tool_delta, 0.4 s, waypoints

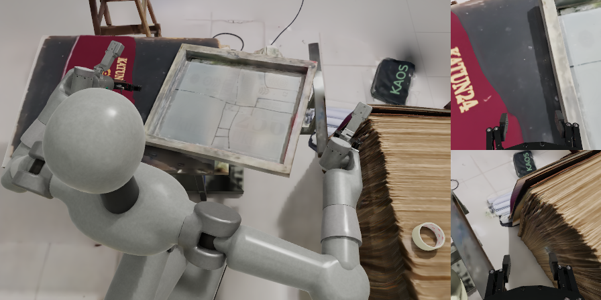R 417 1047 495, 47 70 55, 83 -13 -55, 54. L -360 1101 742, 33 80 50, 91 -12 -40, 66. Camera 1227, 0 92 39, 100 0 0

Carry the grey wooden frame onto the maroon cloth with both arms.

R531377505514504486506 L506558545502493492499
